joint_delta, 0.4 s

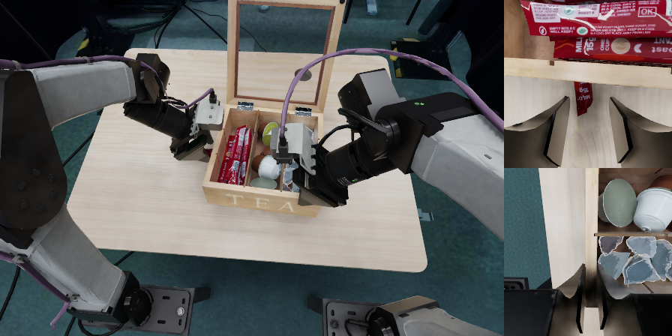R joints 18 82 57 -56 -40 -61, 209 -74 108, -9 65 -75, 98 -7 -18, 12. L joints 0 112 71 -51 45 90, 339 136 35, -1 -70 -71, -100 0 2, 46. Camera 60 -3 560, 41 6 -91, 7 -100 -3

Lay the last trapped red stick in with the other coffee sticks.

R497511522478493499488 L489515484563499476499
